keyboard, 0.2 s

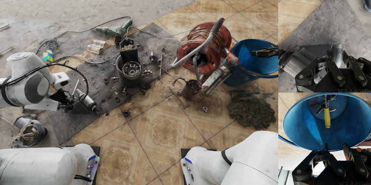R 558 496 412, -20 80 57, -94 0 -34, 46. L -395 667 193, 0 97 -23, -100 2 8, 35. Camera 705, -1 92 38, 100 1 0

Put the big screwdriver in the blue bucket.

R> a19 r22 s8 q1 l1 L> d11 r22 e2 l1 x35
